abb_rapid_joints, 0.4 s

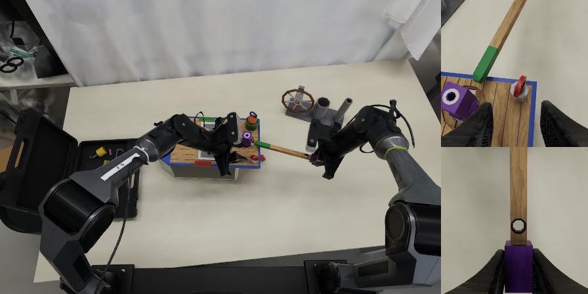R joints -12 96 -65 16 64 -84, 310 -287 151, 5 24 -97, 94 -34 -3, 20. L joints -33 111 -81 -53 45 86, 323 -68 181, 7 -70 -71, -100 -8 -2, 39. Camera 0 -11 866, 45 0 -90, -3 -100 -1
T_ROB_R: MoveAbsJ [-12.4,95.7,-64.7,15.8,63.8,-84.2], vmax, fine, tool0;
T_ROB_R: g_MoveTo 19.8;
T_ROB_L: MoveAbsJ [-32.8,111.4,-80.6,-53.0,44.5,85.8], vmax, fine, tool0;
T_ROB_L: g_MoveTo 39.4;

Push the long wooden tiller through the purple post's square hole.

T_ROB_R: MoveAbsJ [-11.8,95.3,-65.3,15.6,62.9,-83.1], vmax, fine, tool0;
T_ROB_R: g_MoveTo 0.0;
T_ROB_L: MoveAbsJ [-32.9,111.7,-81.1,-53.5,45.5,86.0], vmax, fine, tool0;
T_ROB_L: g_MoveTo 40.3;
